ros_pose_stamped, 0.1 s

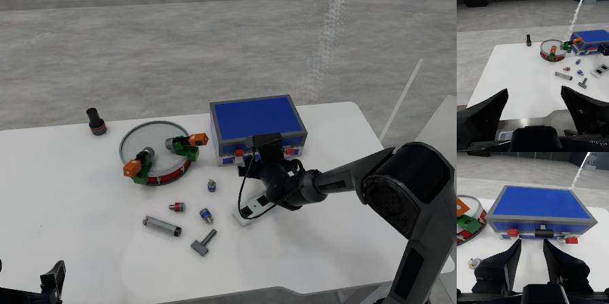R 406 -133 89, 85 6 -52, 7 -100 1, 39. L 98 303 223, 82 3 -57, 4 -100 0, 99. Camera -107 13 723, 65 -8 -76, -10 -99 2
right_pose: {position: {x: 0.4060, y: -0.1334, z: 0.0891}, orientation: {x: -0.872, y: -0.035, z: -0.488, w: 0.014}}
right_gripper: {position: 0.0390}
left_pose: {position: {x: 0.0976, y: 0.3027, z: 0.2232}, orientation: {x: -0.886, y: -0.016, z: -0.464, w: 0.010}}
left_gripper: {position: 0.0994}

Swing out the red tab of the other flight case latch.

right_pose: {position: {x: 0.4058, y: -0.1097, z: 0.0952}, orientation: {x: -0.877, y: -0.040, z: -0.479, w: 0.015}}
right_gripper: {position: 0.0395}
